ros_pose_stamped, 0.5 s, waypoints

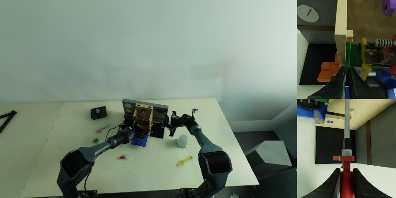R 399 -193 148, 39 35 -85, 92 -23 33, 17. L 413 35 127, 71 -18 -68, -24 -97 1, 6. Camera -54 -41 936, 66 -3 -75, -3 -100 1
right_pose: {position: {x: 0.3986, y: -0.1930, z: 0.1476}, orientation: {x: -0.735, y: -0.621, z: -0.271, w: 0.008}}
right_gripper: {position: 0.0166}
left_pose: {position: {x: 0.4129, y: 0.0347, z: 0.1270}, orientation: {x: 0.911, y: -0.108, z: 0.394, w: 0.051}}
left_gripper: {position: 0.0058}

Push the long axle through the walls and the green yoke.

right_pose: {position: {x: 0.4034, y: -0.1780, z: 0.1466}, orientation: {x: -0.730, y: -0.626, z: -0.273, w: -0.002}}
right_gripper: {position: 0.0000}
left_pose: {position: {x: 0.4130, y: 0.0348, z: 0.1271}, orientation: {x: 0.911, y: -0.107, z: 0.394, w: 0.052}}
left_gripper: {position: 0.0000}
